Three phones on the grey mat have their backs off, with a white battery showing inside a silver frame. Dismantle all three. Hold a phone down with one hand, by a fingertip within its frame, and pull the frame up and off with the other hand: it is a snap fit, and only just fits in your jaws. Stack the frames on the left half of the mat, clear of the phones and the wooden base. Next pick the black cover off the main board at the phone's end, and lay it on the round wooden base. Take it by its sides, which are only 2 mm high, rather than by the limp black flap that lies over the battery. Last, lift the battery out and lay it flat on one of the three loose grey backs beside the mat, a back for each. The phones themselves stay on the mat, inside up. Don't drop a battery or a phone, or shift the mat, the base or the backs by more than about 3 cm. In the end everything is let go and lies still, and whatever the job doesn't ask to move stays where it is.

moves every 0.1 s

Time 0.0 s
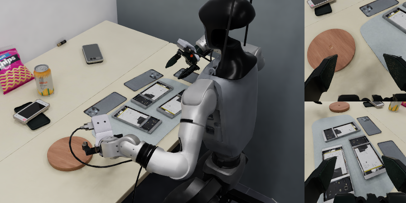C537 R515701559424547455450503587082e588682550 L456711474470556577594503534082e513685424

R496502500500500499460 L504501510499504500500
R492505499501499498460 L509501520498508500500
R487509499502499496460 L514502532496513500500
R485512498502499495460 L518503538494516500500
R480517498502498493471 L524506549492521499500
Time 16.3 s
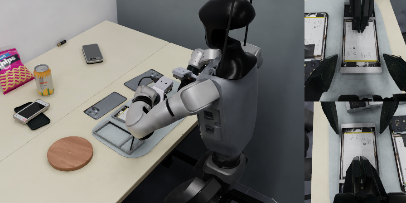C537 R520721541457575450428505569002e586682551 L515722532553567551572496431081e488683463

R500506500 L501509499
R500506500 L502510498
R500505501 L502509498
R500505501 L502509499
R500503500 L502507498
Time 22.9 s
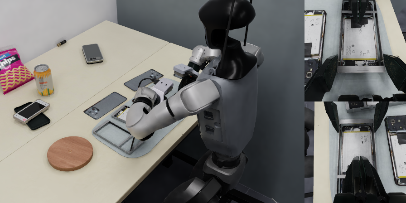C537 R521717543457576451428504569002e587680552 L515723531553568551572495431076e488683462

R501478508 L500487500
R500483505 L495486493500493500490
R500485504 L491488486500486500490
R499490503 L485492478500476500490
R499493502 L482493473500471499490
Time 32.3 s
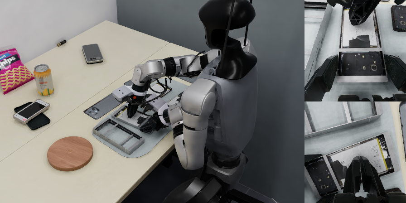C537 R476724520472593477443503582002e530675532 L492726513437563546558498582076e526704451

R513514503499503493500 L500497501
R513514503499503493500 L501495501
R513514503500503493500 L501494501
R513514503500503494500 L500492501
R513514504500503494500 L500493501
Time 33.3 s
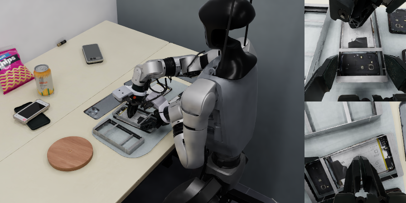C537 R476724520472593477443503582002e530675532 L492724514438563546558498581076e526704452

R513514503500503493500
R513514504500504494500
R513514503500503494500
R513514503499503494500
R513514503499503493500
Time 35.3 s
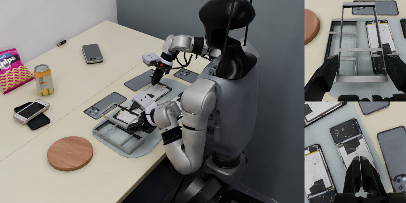C537 R499715562456586475456504590002e559675557 L482714497441563550564498577076e522701444

R522489550495504512500 L479502467502504499490e496478452
R518489545496504511500 L484508477e504480462
R513489535497503509500 L488512488
R512491530498503507500 L491514494
R509492522498502505500 L495513497
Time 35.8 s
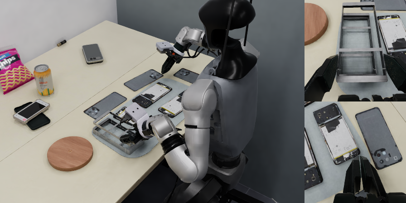C537 R507714579446580474461504592002e568673559 L477717490444562554566495575076e524695431

R507494518499502504500 L496512496
R505494514499502504500 L497508496
R504492513500501504500 L497506495
R502492510500501504500 L498503496e496495494
R500492506500500503500 L498503495e496495495
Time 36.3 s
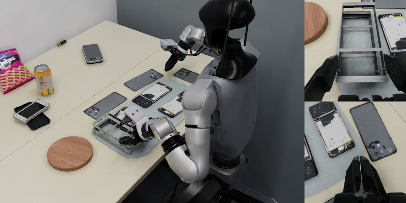C537 R510714583444579473463505593002e568673559 L477719490443561554566496575076e524695430

R498492504 L499504496
R498492503 L500504496
R498493502 L499502497
R498493502 L498501497
R498494501 L498500498
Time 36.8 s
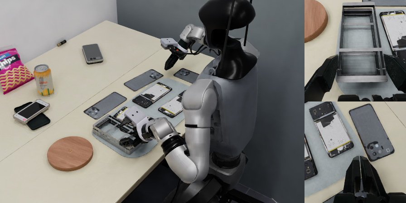C537 R510713584443578473463504593002e568672559 L477720490443563553566496575076e524694429

R499496501
R499498501
hold
hold
hold
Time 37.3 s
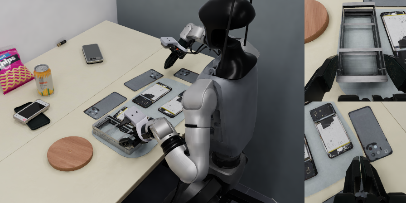C537 R510712584443577473462504593002e568672559 L476720489443562553566496575076e524694429

hold
L500500500500500500514
L501500500500501500507
L501500500500501500506
L500500500
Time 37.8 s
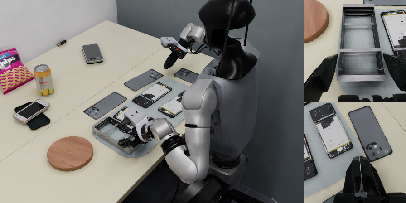C537 R510712584443577473463504593002e568672559 L477720489443563553566496575081e523694429

hold
hold
L500494501
L500487501
L502479507499505500500
L505475513498510499500
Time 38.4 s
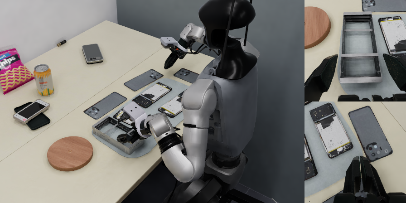C537 R510712584443577473463504593002e568672559 L476715491444562554568497573081e519694431

L509484528495522498500
L513495539493532497500
L514507545490538497500e449480520
L516513546489540496500e452476523
L513515545489539497500
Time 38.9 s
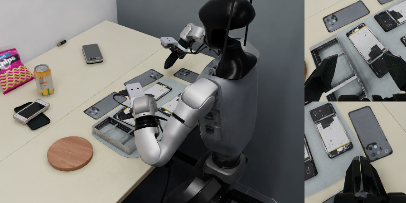C537 R510712584443577473463504593002e568672559 L481711511477568570596502529081e497687441

L512515546490538497500
L510515544489538498500
L508515544489538499500
L507515543489537500500
L506515542490537500500
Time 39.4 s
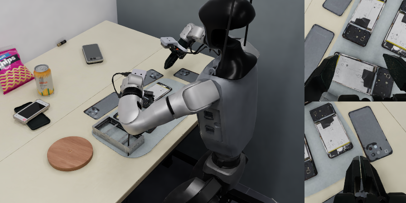C537 R510712584443577473463504593002e568672559 L489714532522576561595499468081e484675461

L502513535491532501500
L497510529493527502500
L494508522495520502500
L492505519497515503500
L491506512499509503500
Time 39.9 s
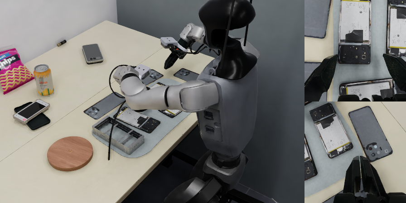C537 R510712584443577473463504593002e568672559 L492720543542581541576493435081e487670481

L491506508500505503500
L492505505
L494503504
L495499503
L496497503
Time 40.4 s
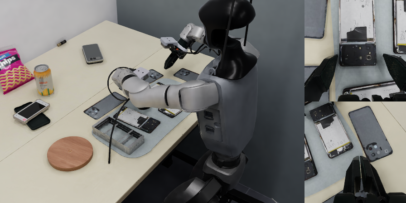C537 R510712584443577473462504593002e568672559 L491724544543581539574494433081e490671485

L496496503
L496496503
L497495503
L497495503
L497495503
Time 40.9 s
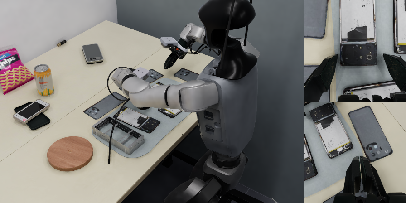C537 R510712584443577473462504593002e568672559 L490724544542581540574494433081e490671485

L498496503
L498497502
L499499501
hold
hold
hold
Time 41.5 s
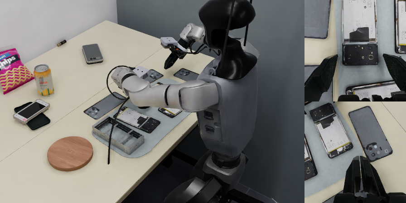C537 R510712584443577473462504593002e568672559 L490723544542582540574495433081e490671485

L501501500500499500488
L501503499500499500488
L502503499500500499493
L501504499
L500504499
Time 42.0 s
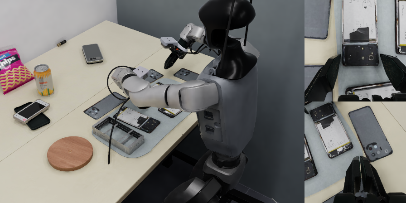C537 R510712584443577473462504593002e568672559 L490723545542581541574495433070e490671485

L500504499
L501504498
L501504498
L501504498
L500503499
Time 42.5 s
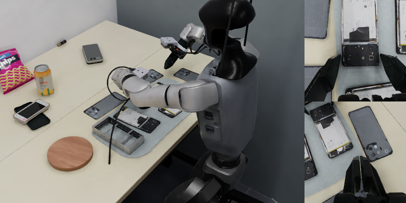C537 R510712584443577473462504593002e568672559 L490724545542581541574495433070e490671485

L501504499
L500504498
L500504498
L501505498
L501505498
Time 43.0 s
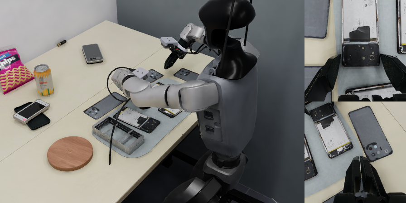C537 R510712584443577473462504593002e568672559 L490725545542581541574495433070e491672486

L501506499
L500505499
L500504498
L500503497
L501503497
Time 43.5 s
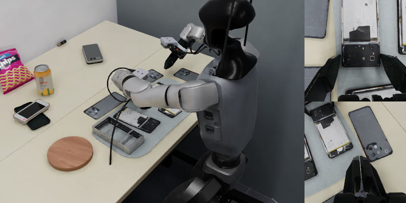C537 R510712584443577473462504593002e568672559 L490725545542581541574495433070e491672486

L501503498
L500502499
hold
hold
hold
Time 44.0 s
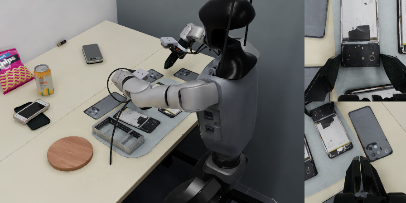C537 R510712584443577473462504593002e568672559 L490726544542581541574495433070e491672486

hold
L500501499500500500489
L500501499500500500489
L500501499500500500490
L501501499500500500493
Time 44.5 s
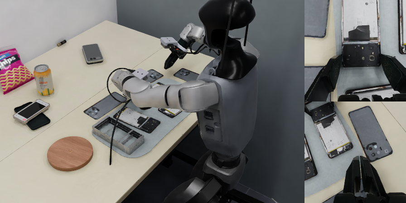C537 R510712584443577473462504593002e568672559 L490725545542581541574496433066e491672486

L501501499500500500493
L501501499499500500494
L501501499499500500504
hold
L501501499500500500490
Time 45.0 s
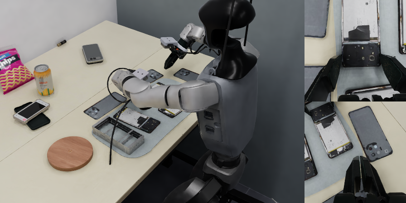C537 R510712584443577473462504593002e568672559 L490725545541581541575496434066e491672485

L501501499500500500504
hold
hold
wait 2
L501494499
L501487500
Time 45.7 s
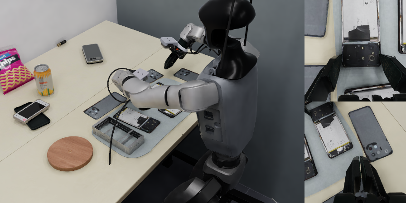C537 R510712584443577473462504593002e568672559 L490725544541582540575495434066e490672484

L497475496500498499500
L493464495502495500500
L481466481504485500500
L473475468504476500500
L467483459504471500500
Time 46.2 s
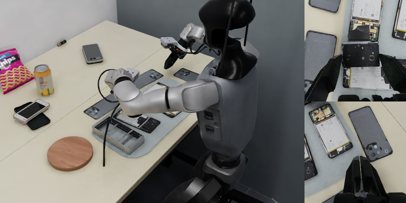C537 R510712584443577473462504593002e568672559 L480718532530583547588494453066e483668470

L468485459504471500500
L465485460504470501500
L463485460505470501500
L461485459505470501500
L458484458505469502500
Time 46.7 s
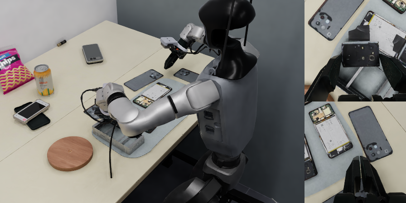C537 R510712584443577473462504593002e568672559 L463717509506584554600494499066e483668449

L457484458505469502500e510500471
L456485457504469503500e510501475
L453484455504468504500
L450483452503466504500
L452485451504466503500
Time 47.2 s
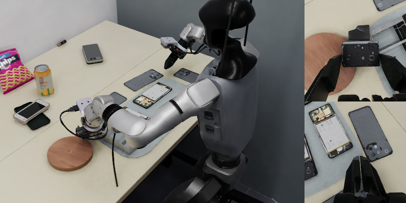C537 R510712584443577473462504593002e568672559 L446716487479584551589494546066e487668439

L452486450503467503500
L455490452502469503500
L459495455502472503500
L470502468502480503500
L478508479501487504500
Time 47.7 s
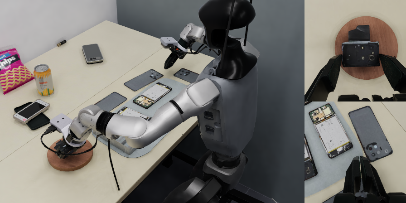C537 R510712584443577473462504593002e568672559 L431718470462583540565493576066e488668438

L486509489501493504500
L490509493500496504500
L493505495500498503500
L493502497500499503500
L494499496500499503500
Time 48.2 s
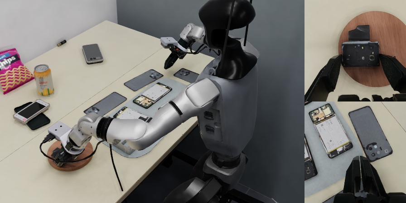C537 R510712584443577473462504593002e568672559 L429723468459583538562494579066e488671439

L495497497
L495495497
L496495498
L496495498
L496495498
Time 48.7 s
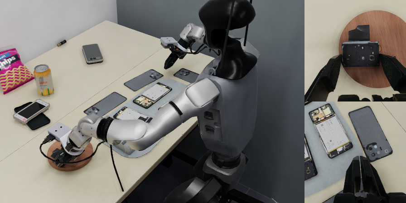C537 R510712584443577473462504593002e568672559 L429724468458583538562494579066e488671439

L496495499
L497496499
L498497499
L498498500
hold
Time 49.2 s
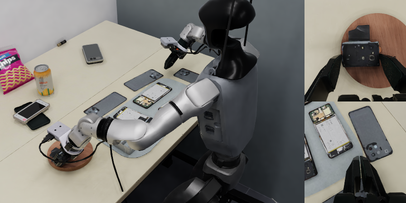C537 R510712584443577473462504593002e568672559 L428723468457582538561495579066e488671439

hold
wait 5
L501500500500500500516
L501500500500500500516
L501500501500500500511
hold
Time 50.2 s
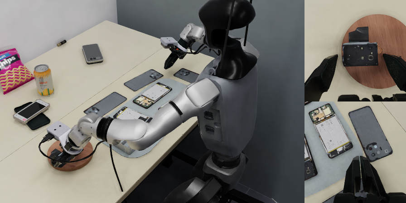C537 R510712584443577473462504593002e568672559 L428722468457582538561496579081e488671439

hold
hold
hold
L500494499
L500487499
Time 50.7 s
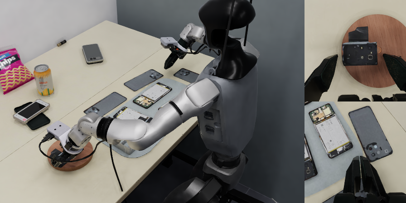C537 R510712584443577473462504593002e568672559 L428721467457582538561496579081e488670438

L505478505500503500500
L510472512501506500500
L529478527501514500500
L545488540502521500500
L557494551503526500500
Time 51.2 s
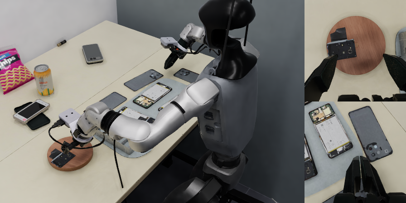C537 R510712584443577473462504593002e568672559 L440715476465582545574495567081e490668434

L557493555504527501500
L558494554503528501500
L559497552502528500500
L560499550501527500500
L561500549501527500500
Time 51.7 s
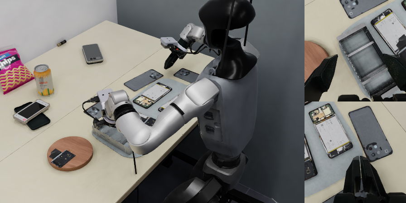C537 R510712584443577473462504593002e568672559 L466712500486580559595494531081e490672437

L561502547501527500500
L561503545500528500500
L561504545500528500500
L561504544499527500500
L560505543499527500500
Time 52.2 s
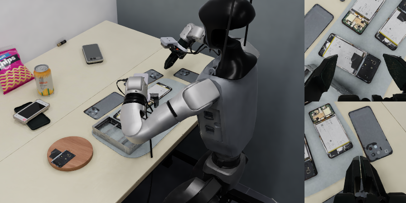C537 R510712584443577473462504593002e568672559 L494711522513577562599494487081e486678455

L558505543499527501500
L555507543498526501500
L556506544499526501500
L555506544499525501500
L554507543500524502500
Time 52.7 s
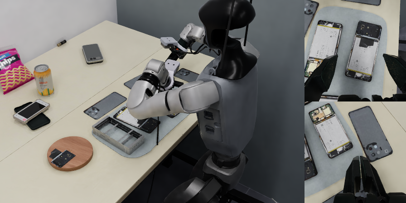C537 R510712584443577473462504593002e568672559 L521712542537577552585494448081e489676479

L545509538500521502500
L536512532500518502500
L521517521500511501500
L512521514501506501500
L505519507501503501500
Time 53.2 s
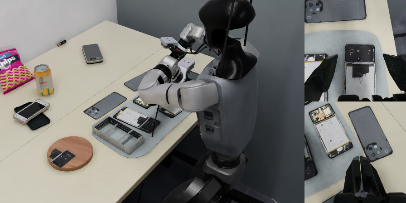C537 R510712584443577473462504593002e568672559 L533718552546577543573494432081e497673492

L503516504
L503511502
L502509502
L503505501
L504502501
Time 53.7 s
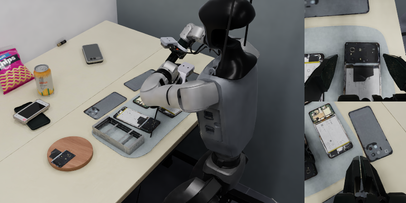C537 R510712584443577473462504593002e568672559 L533723552546577543573494432081e498675492

L504500501
L504499502
L504499501
L504499501
L503499501
hold
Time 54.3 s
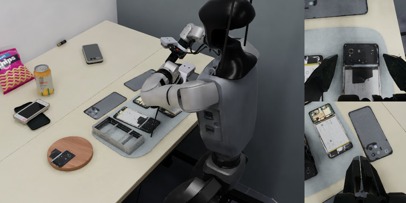C537 R510712584443577473462504593002e568672559 L533723552546577543573495431081e499676492

hold
hold
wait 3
L501502499500500500487
L503504498500500500487
L503504498500500500493
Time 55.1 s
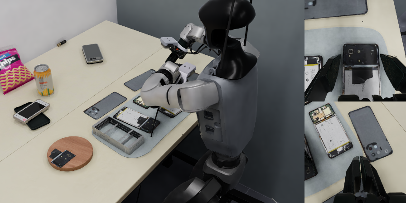C537 R510712584443577473462504593002e568672559 L534723552546577543572495431070e499676492

L502504498
L502503499
L502503499
L501503499
L500503499
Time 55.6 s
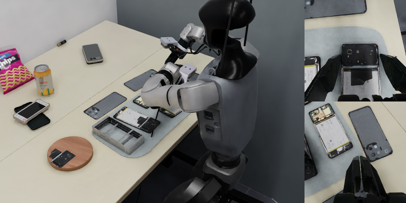C537 R510712584443577473462504593002e568672559 L534724552546577543572496431069e499676492

L500503499
L500503499
L501503499
L501502499
L500502500
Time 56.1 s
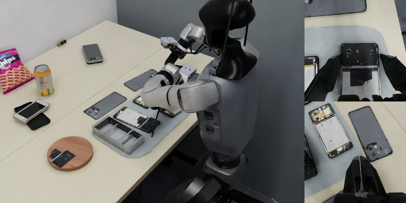C537 R510712584443577473462504593002e568672559 L534725552546577543572495431069e499677492

L500502500
L500503500
L501504500
L500503500
L500503499
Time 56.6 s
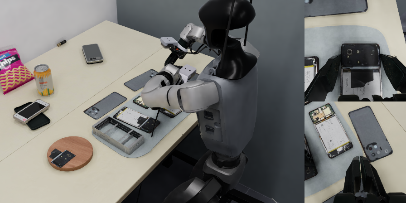C537 R510712584443577473462504593002e568672559 L534725552546577544572496431069e499677492

L500502499
L500502499
L500502498
L500502498
L500502498
L500502498
L500502498
L500501499500500500490
L500501499500500500490
L500502498499501500493
L500502498499501500494
